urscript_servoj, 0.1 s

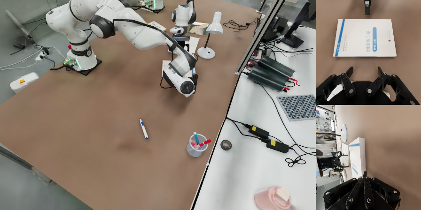R joints -8 60 12 -74 35 103 -42, 627 -341 28, -35 69 -63, 27 -57 -77, 0. L joints -41 60 -13 -78 10 157 12, 528 -109 16, 17 -36 -92, -91 -42 0, 88. Camera 861 -1163 862, -24 54 -80, 88 47 6
servoj([-0.1460, 1.0523, 0.2116, -1.2872, 0.6157, 1.7961, -0.7314]) # right
rq_move(254) # right
servoj([-0.7104, 1.0456, -0.2192, -1.3606, 0.1809, 2.7433, 0.2176]) # left
rq_move(3) # left

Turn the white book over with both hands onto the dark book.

servoj([-0.1232, 1.0685, 0.2146, -1.2851, 0.6217, 1.8427, -0.7290]) # right
servoj([-0.7233, 1.1208, -0.2178, -1.2591, 0.1781, 2.7476, 0.2188]) # left
rq_move(1) # left
